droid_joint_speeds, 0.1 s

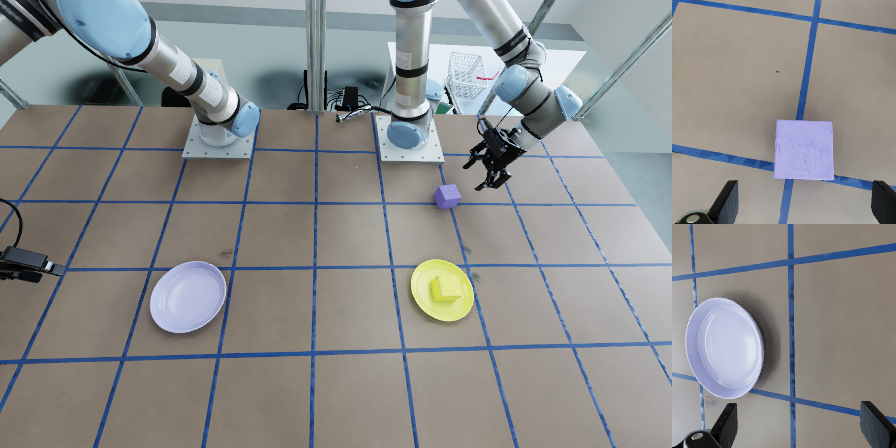R joints 52 -60 73 -87 -67 -41, 638 -571 186, -1 46 -89, 0 -89 -46, 88. L joints -28 -76 -135 -77 74 143, 296 497 129, 7 -39 -92, -98 -17 0, 87. Camera 865 12 815, -50 6 -86, 2 100 6

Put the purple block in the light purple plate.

[0.00, 0.00, 0.00, 0.00, 0.00, 0.00, 0.00, -0.01, -0.05, 0.03, -0.01, 0.00, 0.00, 0.00]
